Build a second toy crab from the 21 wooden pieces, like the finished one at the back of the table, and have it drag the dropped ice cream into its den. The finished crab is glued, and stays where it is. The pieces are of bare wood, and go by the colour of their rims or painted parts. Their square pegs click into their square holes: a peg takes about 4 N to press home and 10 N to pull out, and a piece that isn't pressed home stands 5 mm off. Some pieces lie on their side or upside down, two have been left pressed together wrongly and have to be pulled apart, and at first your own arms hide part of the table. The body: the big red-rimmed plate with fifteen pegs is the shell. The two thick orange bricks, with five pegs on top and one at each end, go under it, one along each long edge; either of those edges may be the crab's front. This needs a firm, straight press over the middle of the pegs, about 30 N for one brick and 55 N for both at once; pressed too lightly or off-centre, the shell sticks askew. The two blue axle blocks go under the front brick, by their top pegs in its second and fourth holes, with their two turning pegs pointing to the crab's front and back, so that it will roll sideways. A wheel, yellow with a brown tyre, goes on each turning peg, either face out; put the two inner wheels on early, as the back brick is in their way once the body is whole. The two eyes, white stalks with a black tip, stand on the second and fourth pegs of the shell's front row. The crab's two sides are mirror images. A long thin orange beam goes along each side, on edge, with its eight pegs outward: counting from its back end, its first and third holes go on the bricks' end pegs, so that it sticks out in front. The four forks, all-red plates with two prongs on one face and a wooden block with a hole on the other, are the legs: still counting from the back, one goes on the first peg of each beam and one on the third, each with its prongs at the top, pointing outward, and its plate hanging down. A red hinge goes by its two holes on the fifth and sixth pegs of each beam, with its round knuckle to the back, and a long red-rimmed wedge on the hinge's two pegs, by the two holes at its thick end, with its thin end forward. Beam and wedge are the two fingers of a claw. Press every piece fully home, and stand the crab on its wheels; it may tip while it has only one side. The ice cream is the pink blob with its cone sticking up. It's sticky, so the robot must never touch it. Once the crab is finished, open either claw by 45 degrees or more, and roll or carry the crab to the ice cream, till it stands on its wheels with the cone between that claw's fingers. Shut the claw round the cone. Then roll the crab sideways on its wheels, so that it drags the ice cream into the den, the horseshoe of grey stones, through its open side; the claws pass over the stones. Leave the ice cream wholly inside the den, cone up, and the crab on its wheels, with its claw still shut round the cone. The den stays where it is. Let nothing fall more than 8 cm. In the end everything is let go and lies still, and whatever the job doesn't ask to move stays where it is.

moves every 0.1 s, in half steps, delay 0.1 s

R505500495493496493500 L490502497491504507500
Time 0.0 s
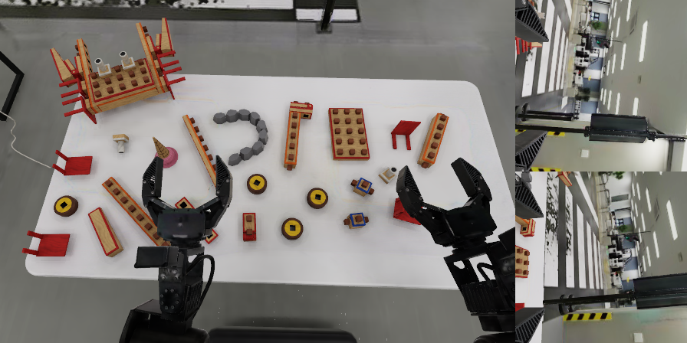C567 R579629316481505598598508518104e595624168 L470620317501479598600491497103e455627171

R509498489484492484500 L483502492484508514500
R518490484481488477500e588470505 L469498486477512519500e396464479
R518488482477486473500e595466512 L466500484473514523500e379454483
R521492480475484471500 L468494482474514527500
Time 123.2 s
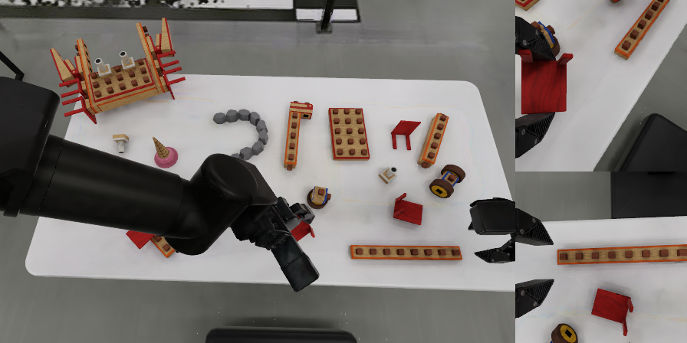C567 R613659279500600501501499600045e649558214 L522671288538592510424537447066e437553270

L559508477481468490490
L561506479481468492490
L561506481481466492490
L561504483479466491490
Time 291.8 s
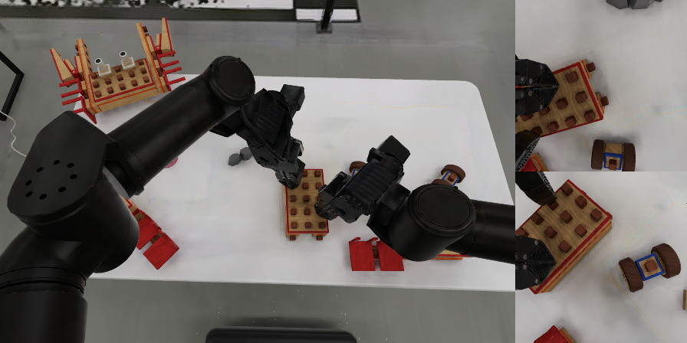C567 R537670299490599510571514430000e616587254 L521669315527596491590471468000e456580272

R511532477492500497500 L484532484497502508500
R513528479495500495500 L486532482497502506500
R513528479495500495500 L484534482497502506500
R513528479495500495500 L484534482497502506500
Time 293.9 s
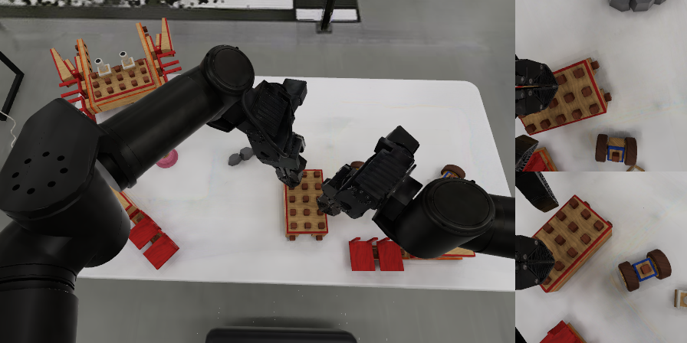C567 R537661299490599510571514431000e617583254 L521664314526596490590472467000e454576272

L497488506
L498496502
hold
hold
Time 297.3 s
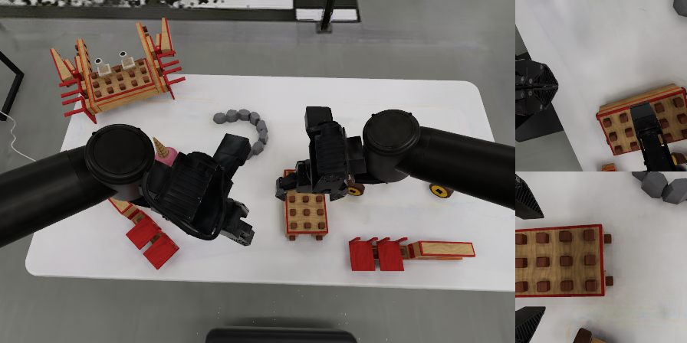C567 R529674307500600500600500500103e595579267 L494659280526596490590472467000e411573251

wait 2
R500512498500498498500
R500522498
R500530496
R500534498
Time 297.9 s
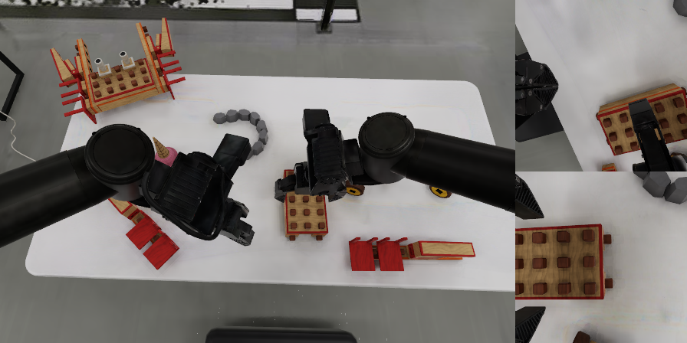C567 R529677307500600501600500501103e594580267 L494659280526596490590472467000e411573251

R500536498
R500532498
R502522498
R502518498
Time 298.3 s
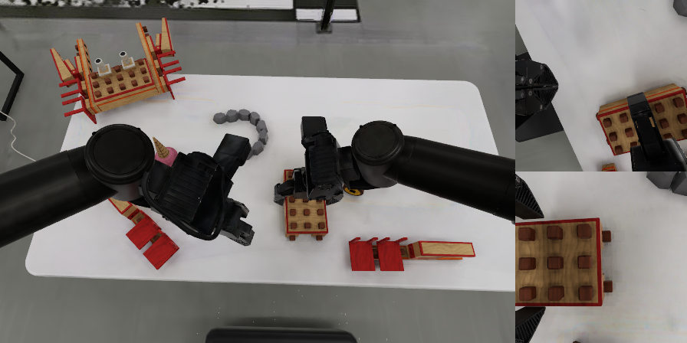C567 R529683307500600500600500501103e591583266 L494659280526596490590472467000e411573251

R500518500
R500518500
R500516500e495518493
R500510498e499516494
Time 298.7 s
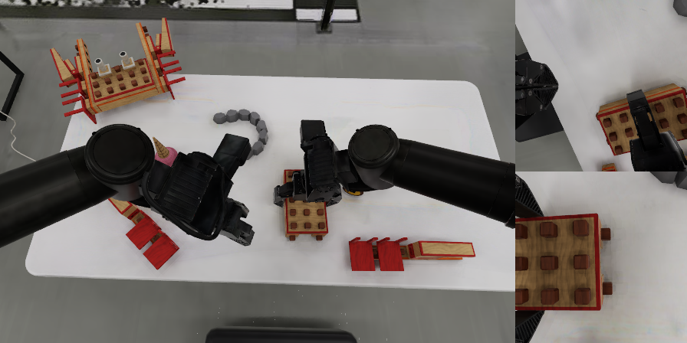C567 R529686307501600501600499501103e590584266 L494659280526596490590472467000e411573251

R496508498
R498510502
R500508502
R500504498500498500460
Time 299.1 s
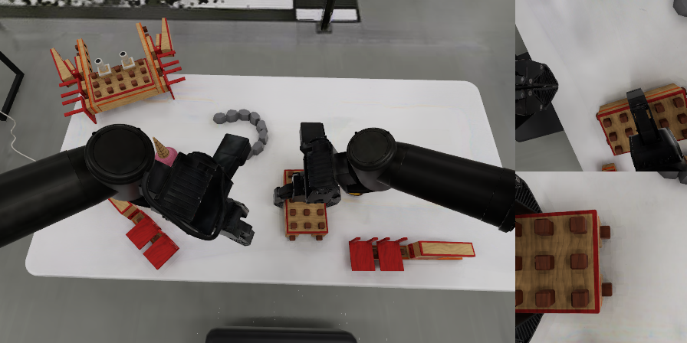C567 R529688307500600500600500501103e589586265 L494659280526596490590472467000e411573251

R500502498500498500460
R500502500500500500460
R500500500500500500460
R500500500500500500460
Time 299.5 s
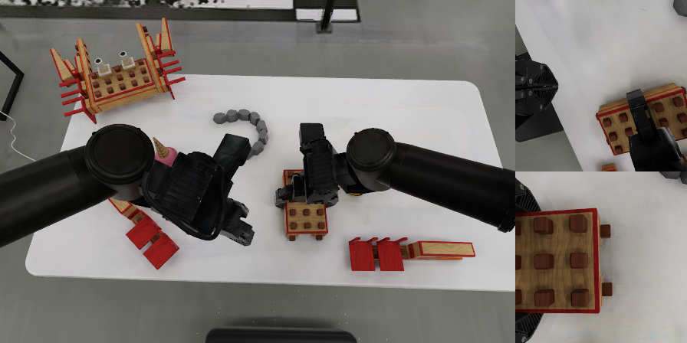C567 R529688307500600500600500501095e589586265 L494659280526596490590472467000e411573251

R500500500500500500460
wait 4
R504474499500496500490
R510446497500490500490
R520420499502476500490
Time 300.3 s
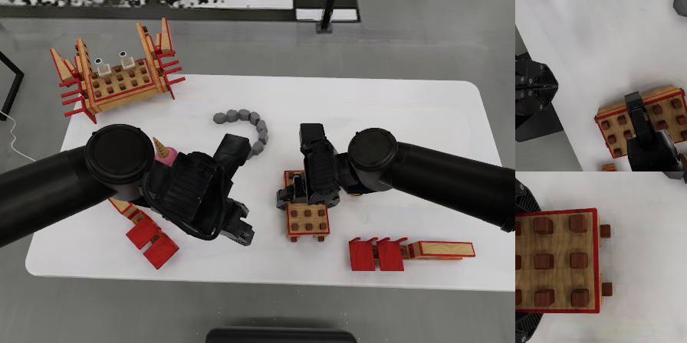C567 R530686306501600500600499504095e591585265 L494659280526596490590472467000e411573251

R531406498502466502490
R536414499502462502490
R538426501502462502490e532462500
R537450497502462500490e524476499
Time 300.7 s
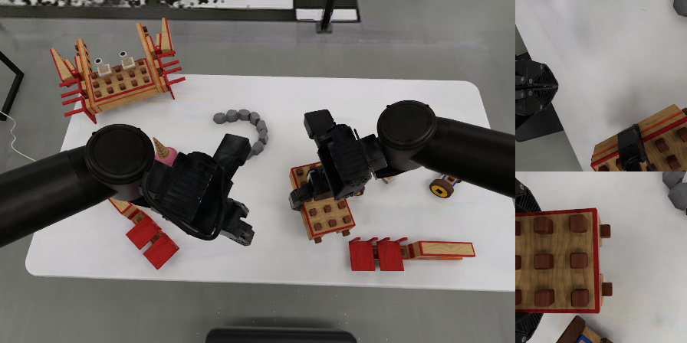C567 R537671304501600500596499528095e599576266 L494659280526596490590472467000e411573251

R535466496502462502490
R535478494500462502490
R539482497502462500490
R537486495502462500490
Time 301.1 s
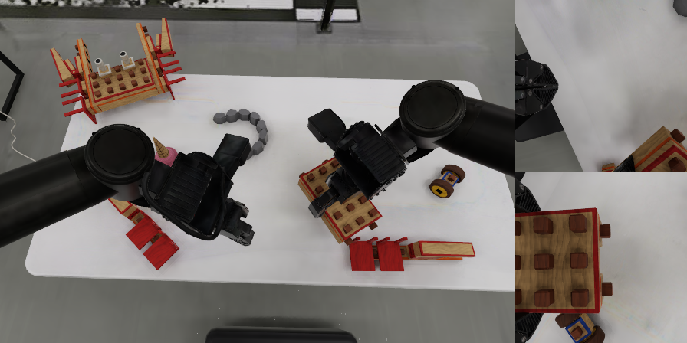C567 R545666302501600500584500554095e603572266 L494659280526596490590472467000e411573251

R535488492500462502490
R535492492500462502490
R533494492502464502490
R517494494502478502490e516474498
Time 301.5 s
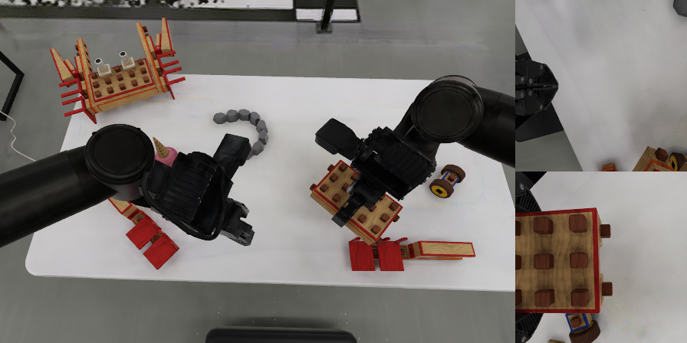C567 R553665300501600500566499575095e606571265 L494659280526596490590472467000e411573251

R511492495500482502490e514462502
R522494499502478498490
R524496499502480498490
R517496496500484500490
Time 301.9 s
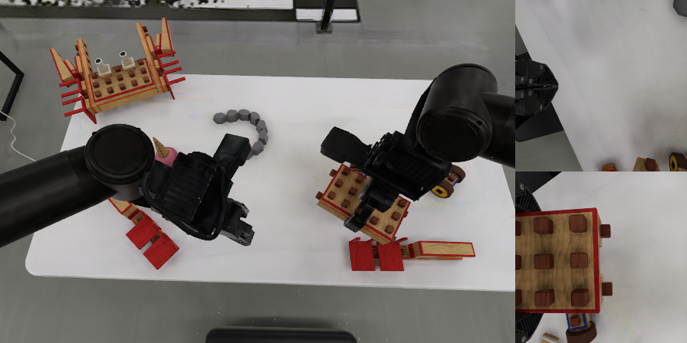C567 R556665299500600500554500584095e610567264 L494659280526596490590472467000e411573251

R510494499500490500490e506462501
R510496499502492500490e504458502
R518494500502488498490
R520496499500486498490
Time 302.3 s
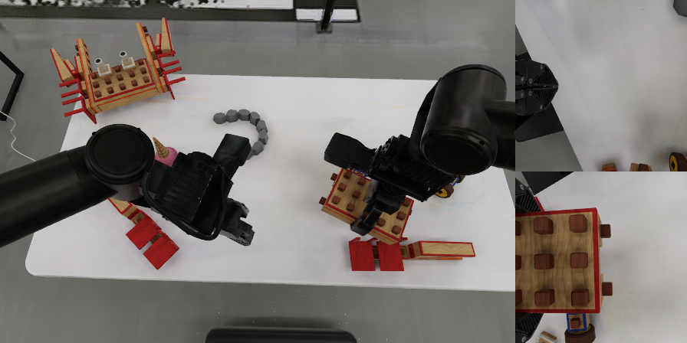C567 R559664298499600500547500588095e611562263 L494659280526596490590472467000e411573251

R512496500500490500490
R504496500
R502496502e498486502
R500496504e498486502
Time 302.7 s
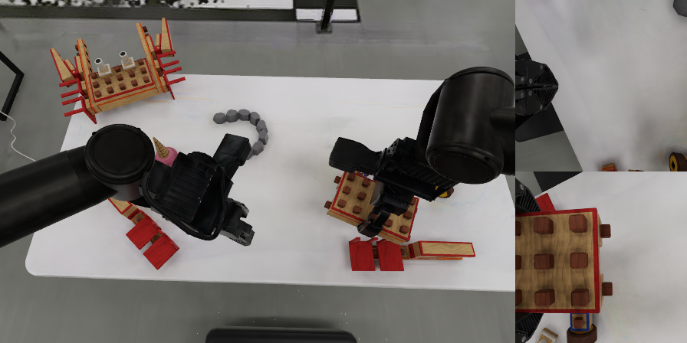C567 R561664297500600500542501591095e613560263 L494659280526596490590472467000e411573251

R501496504
R498498502
R498498502
hold
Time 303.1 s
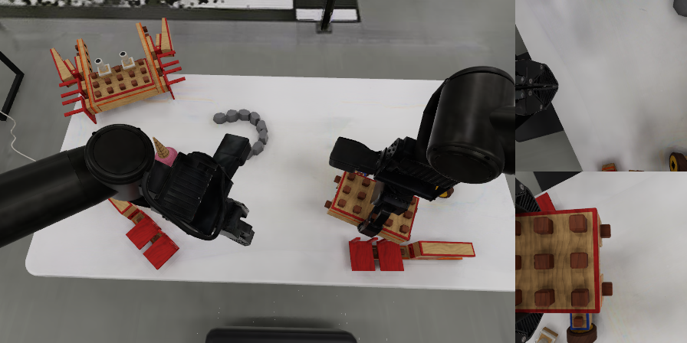C567 R561664297500600500541500591095e613559263 L494659280526596490590472467000e411573251

hold
hold
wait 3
R491506527
R479512556502498498490
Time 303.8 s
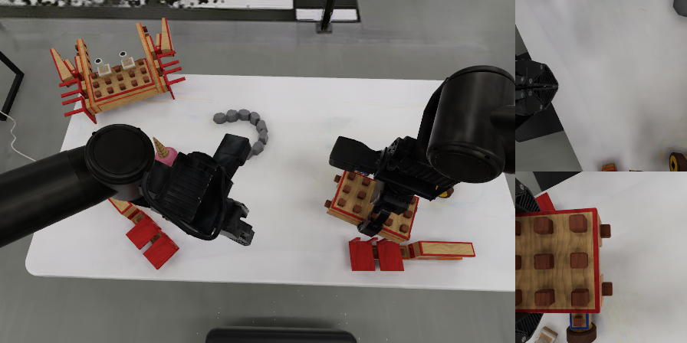C567 R560664298499600500542501591095e612559263 L494659280526596490590472467000e411573251

R486510545
R487510539
R486514549
R481514556
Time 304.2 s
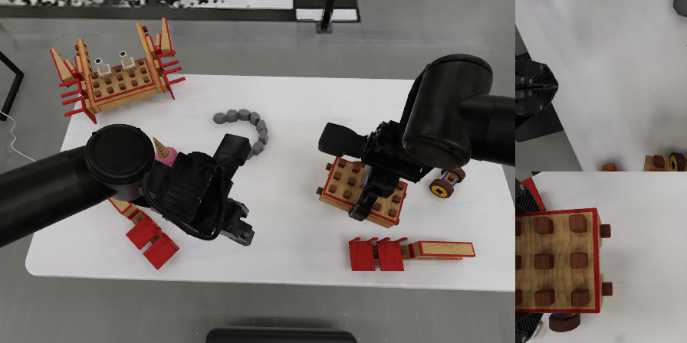C567 R557666308500600501541500591095e605559267 L494659280526596490590472467000e411573251

R492510535
R495512526
R495516524
R493518523
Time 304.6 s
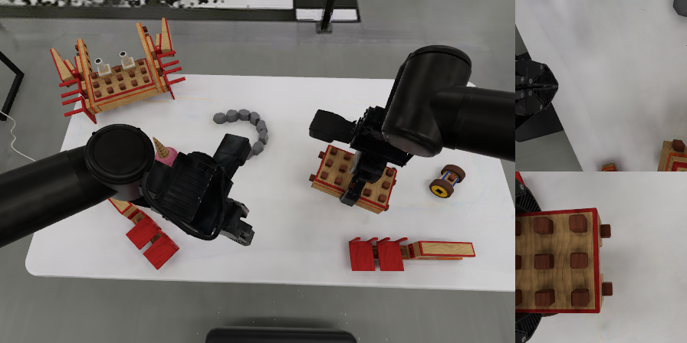C567 R554668315500600501541499591095e598560269 L494659280526596490590472467000e411573251

R496514518
R498510516
R499508510
R501512506
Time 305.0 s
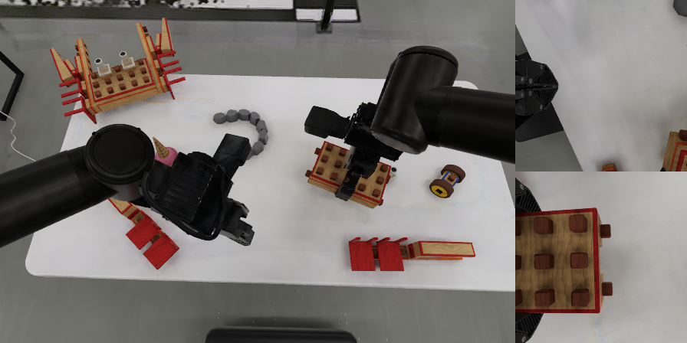C567 R553670319500600501541499591095e594562270 L494659280526596490590472467000e411573251

R502516502
R502518500
R502514500
R502508500
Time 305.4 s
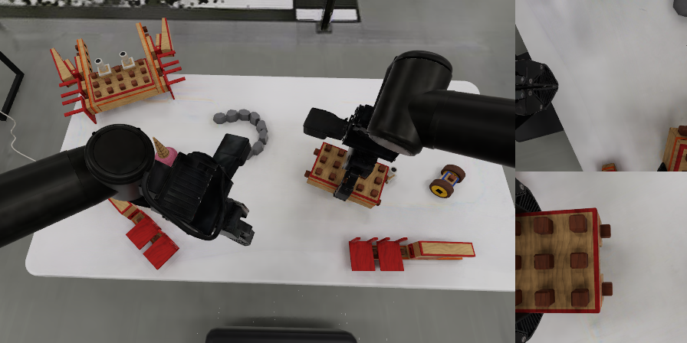C567 R552673319500600501541499591095e593563270 L494659280526596490590472467000e411573251

hold
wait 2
R502506500
R502510498500498498490
R502510498
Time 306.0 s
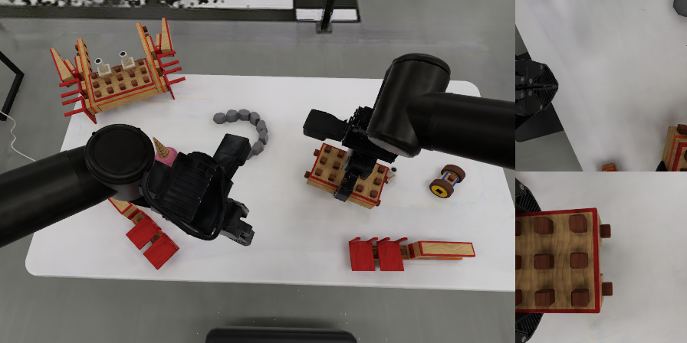C567 R553674319500600501541499591095e592564270 L494659280526596490590472467000e411573251

R500508500
R502506500
R500506500
R500506500
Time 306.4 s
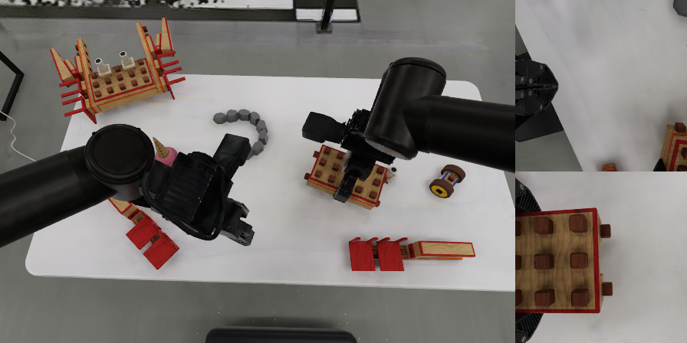C567 R553676319501600501540499592095e592565270 L494659280526596490590472467000e411573251

R500508500
R500506500
hold
hold
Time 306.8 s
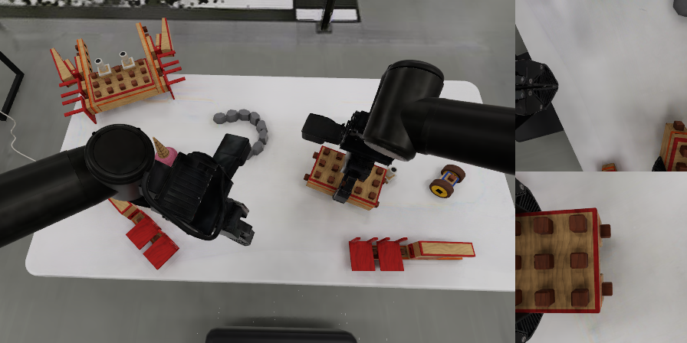C567 R553677319501600501540499592095e591566270 L494659280526596490590472467000e411573251

hold
R502504500
R502510498
R503514494
R503516492
R501510492
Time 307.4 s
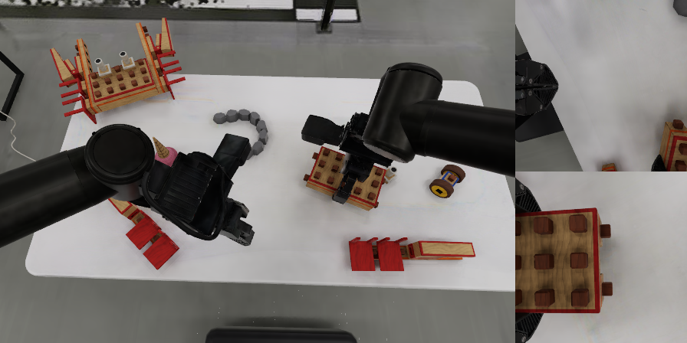C567 R553678319501600502540498592095e591566270 L494659280526596490590472467000e411573251

R501508492
R503506492
R503506492
R503506492
R503506492
R503506492
R503506492
R503506492
R501506492
R501506494
R501506494
R501506492
R500498496 L478500501500486504514
R500490500 L453498502497472508514
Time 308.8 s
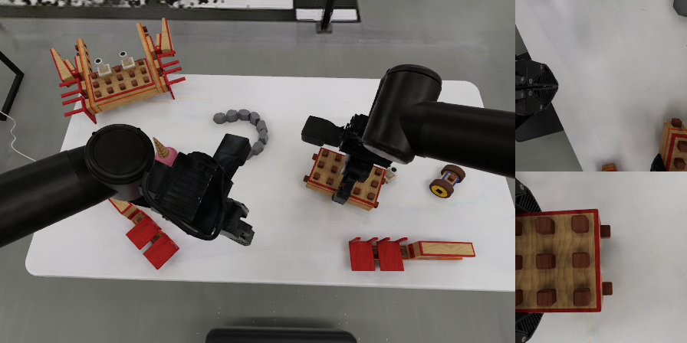C567 R553678319501600502540498592095e592566270 L493659281526596491591473468001e410573250

R515466496500502500490 L448498499497470510528
R527440493502504500490 L456498498497474508521
R535428492502506502490 L462498497497478506514
R519450496 L474502499498486504505
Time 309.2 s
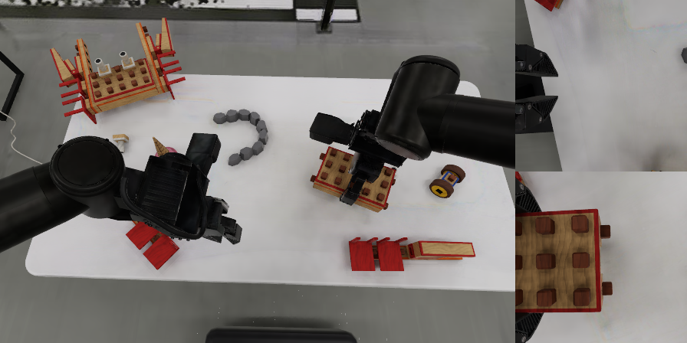C567 R557672316501600501542499591095e597563269 L484658281522597494597478488027e405571244

R529464492502504502490 L474500497497484506516
R545466479502506502490 L466500498497480508515
R561460477502510500490 L460500499497476506511
R536468486502506500490 L474500499498484504500
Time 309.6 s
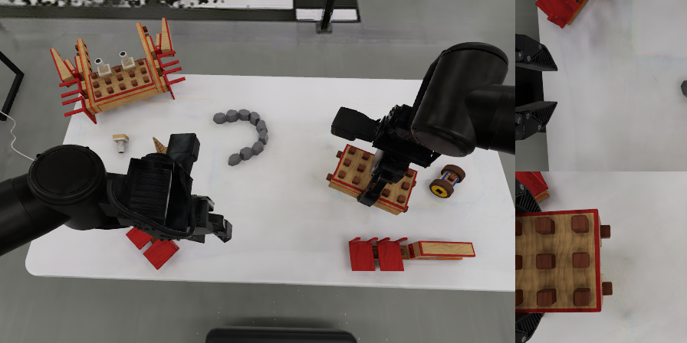C567 R565665313501600501545499589095e607558266 L477658282518598495598482501042e402570240

R536476484502506502490 L472500498497484506500
R551480478502508502490 L468500498497480506500
R568480474502512502490 L460502499497476506500
R545484481500508502490 L472502497498484504500
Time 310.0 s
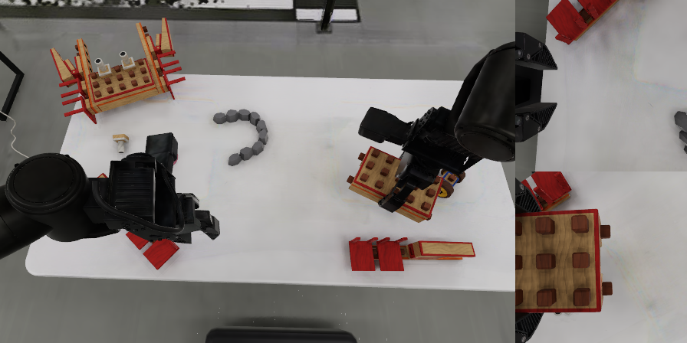C567 R575661308500600502550499586095e617555260 L470658282515599496598485515044e399569235

R545486479500506500490 L472502498498484504500
R553482476502508500490 L466504498497480506500
R570482472502510500490 L460506499499476508500
R547486482502508502490 L474504497500484504500
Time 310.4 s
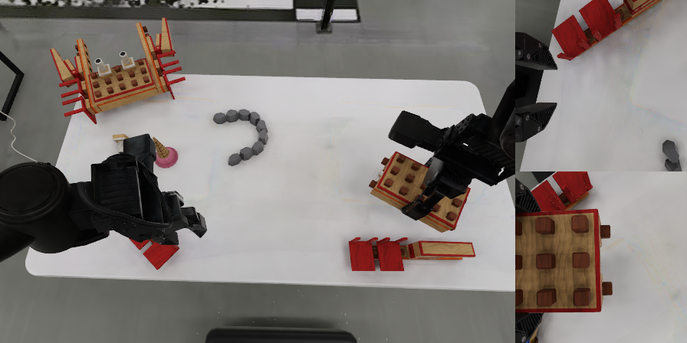C567 R586658303499600502555499583095e626553253 L463658283512599497595489529044e396568231

R544486483502508500490 L474506497500484504532
R553482478500508500490 L466508500500478504532
R568482472500510500490 L460508497499476506524
R549486482502506500490 L472506497500484504508
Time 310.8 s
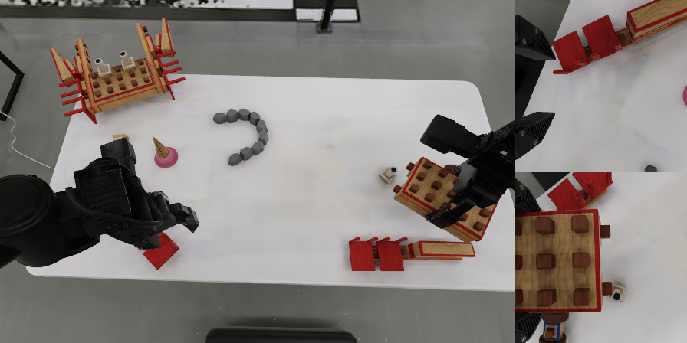C567 R597656298499600502560499580095e634552245 L457659283509600499590492542071e394567227

R547492482502508502490 L474508497498484504507
R553498476502508502490 L466508500500478504506
R570500471502510500490 L458510499499476506505
R543500479500506500490 L472508497500484504500
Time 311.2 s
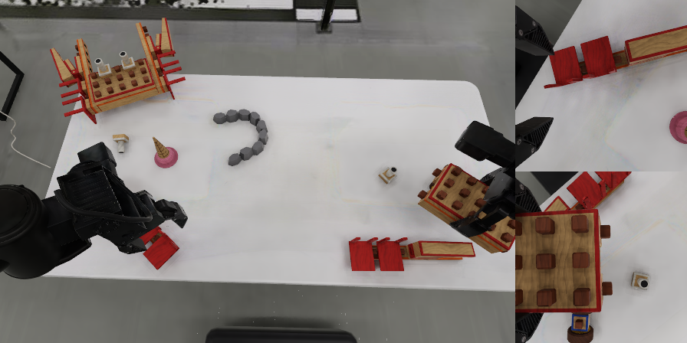C567 R608655293498600502565499576095e640552236 L450660283506600500583495555080e393566223

R538514487502506500490 L474508497500484504505
R538526485502506502490 L470508498500482504505
R543532477500508502490 L470508498500482504500
R532526484500506500490 L476508497500486504500
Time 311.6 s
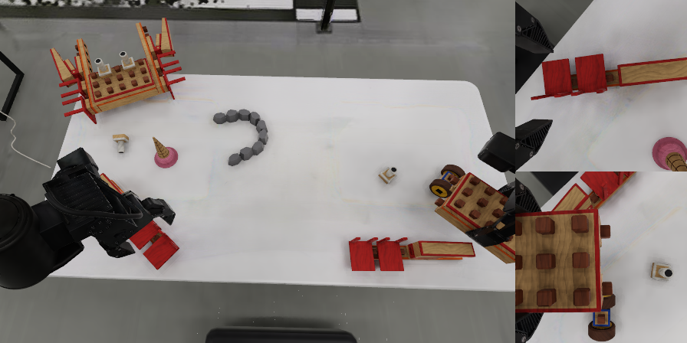C567 R616659290498600503568499573095e644554229 L444662283503600500576498565084e392566220

R525516491 L484506498500490502500
R512514498 L490514497500492502500
R504514500 L494520499
R502512502 L496520498
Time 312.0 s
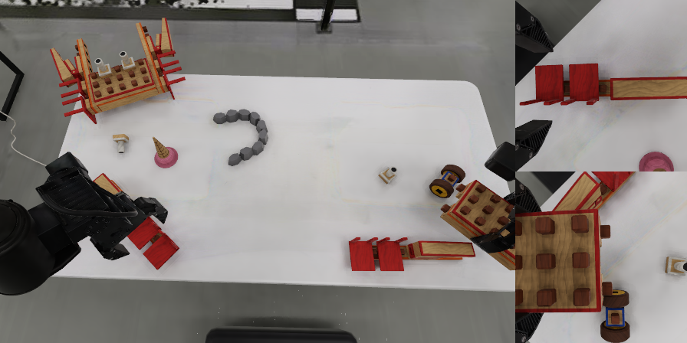C567 R620663288498600503569499572095e645555226 L440663283501600501571499570085e392566219

R500510500 L496516500500498500500
R502510502 L496516500
R500510502 L496518498498496502500
R502510502 L496518500
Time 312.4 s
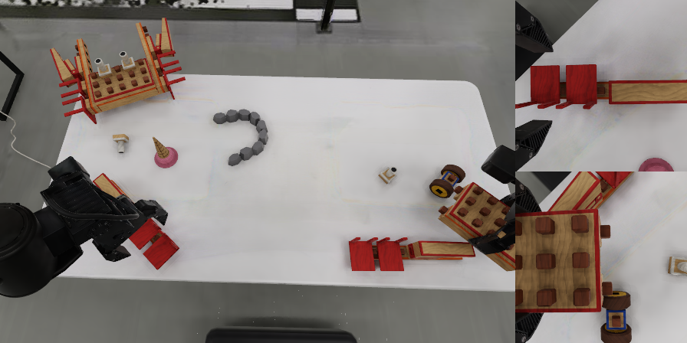C567 R621666287498600503569499572095e645556226 L439666283501600501570499571085e392566219

R500506502 L498512500
L498506500
hold
hold
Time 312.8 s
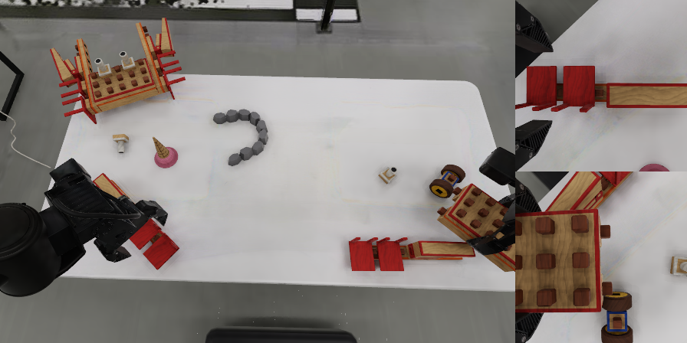C567 R621667287498600503569499572095e645557228 L439668283500600500569500572085e392567220

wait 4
R499502526500502500490
R498506548
R498510566
R500512563
R501510559
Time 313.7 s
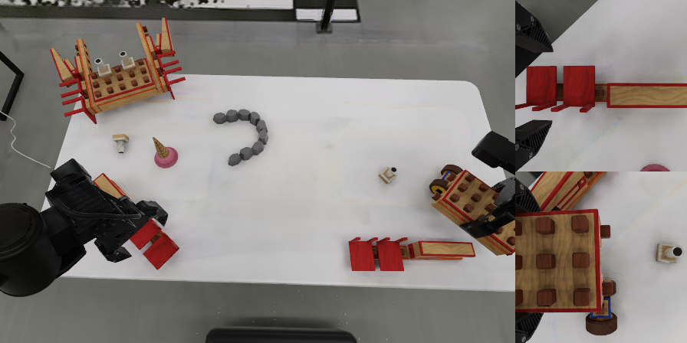C567 R620668297497600503570500571095e641557235 L439668283500600500569500572085e392567220

R502506534
R501508526
R501512526500502502490
R500512528
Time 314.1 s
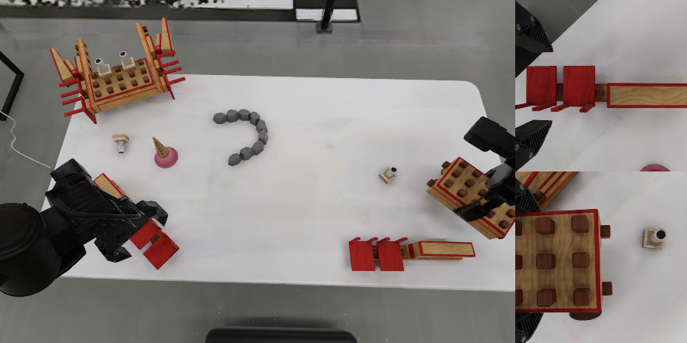C567 R620670305497600503570500571095e637558241 L439668283500600500569500572085e392567220

R503510521
R502508516
R500506514
R501504508
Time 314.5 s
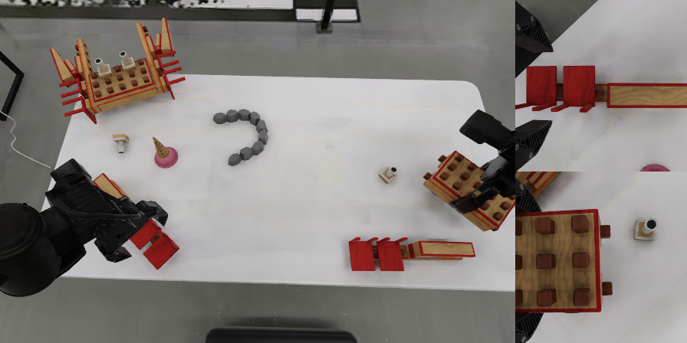C567 R620671309497600503571500571095e634559245 L439668283500600500569500572085e392567220

R501508504
R502514500
R502514500
R502508498
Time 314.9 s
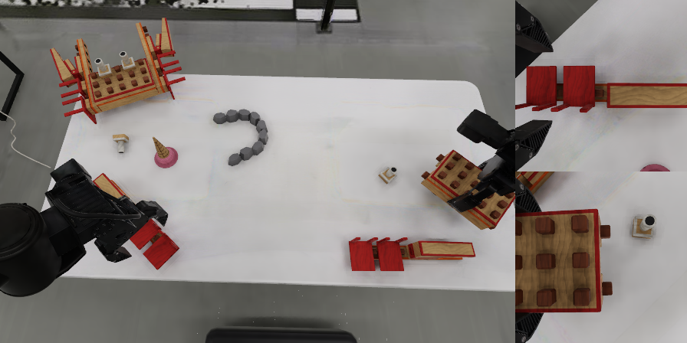C567 R620673310497600503571500571095e633560246 L439668283500600500569500572085e392567220

Re502510498
hold
hold
hold
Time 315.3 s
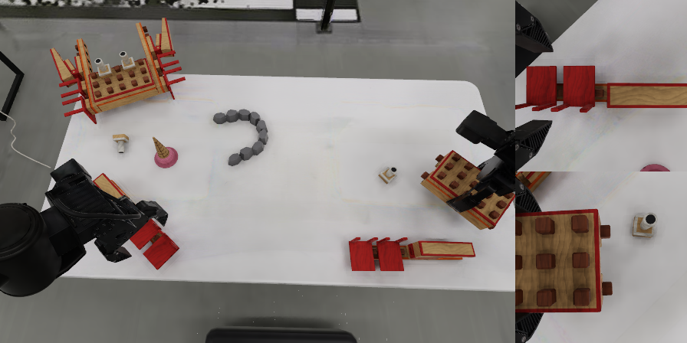C567 R620674310497600503571500571095e633561246 L439668283500600500569500572085e392567220

hold
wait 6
R500506500
R500510498498498498490
R500510500
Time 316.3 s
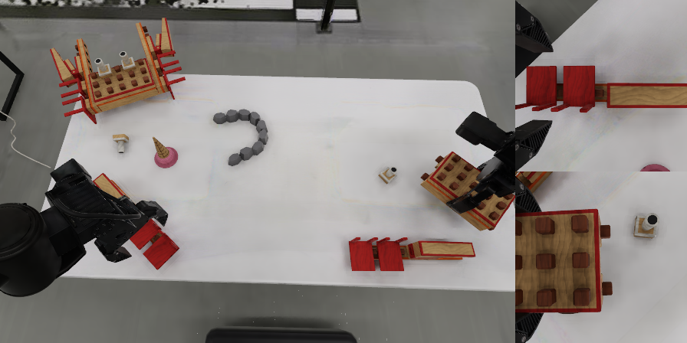C567 R620674310497600503571500571095e633561246 L439668283500600500569500572085e392567220

R498508500
R502508498
R500508500
R500508500
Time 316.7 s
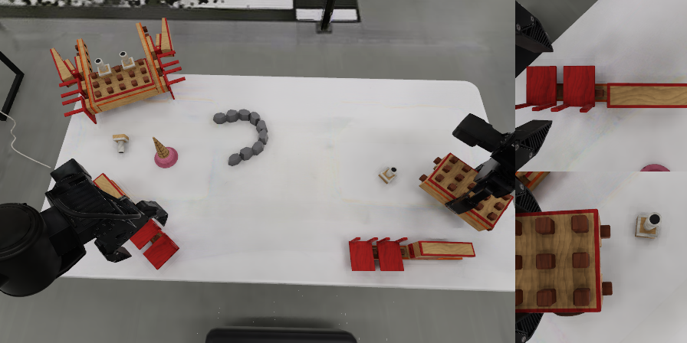C567 R620676310498600502570500571095e633562246 L439668283500600500569500572085e392567220

R500508500
R500504500
hold
hold
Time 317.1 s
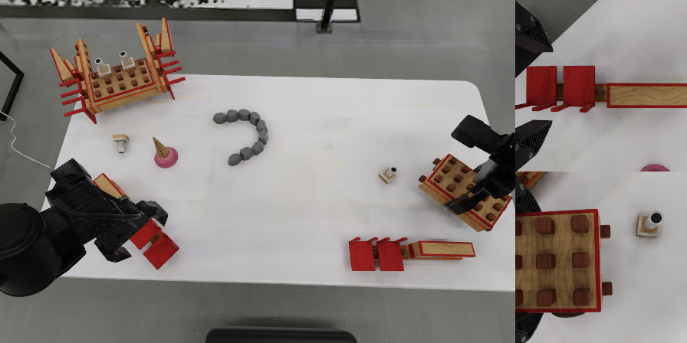C567 R620677310498600502570500571095e632563247 L439668283500600500569500572085e392567220

hold
R500506500
R500510498
R501512494
R501516490
R501512490
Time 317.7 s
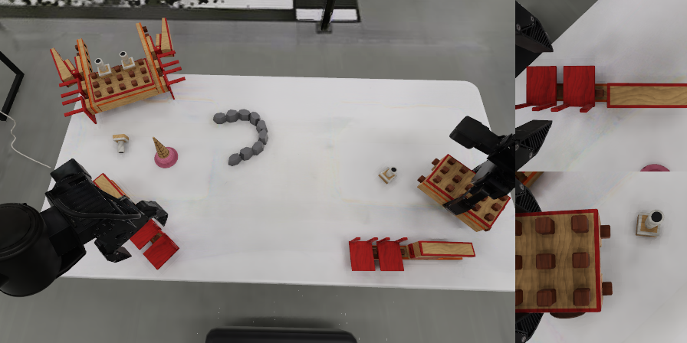C567 R620678310498600503570499572095e632563247 L439668283500600500569500572085e392567220

R501510488496500500490
R502514486
R502514486
R502512486
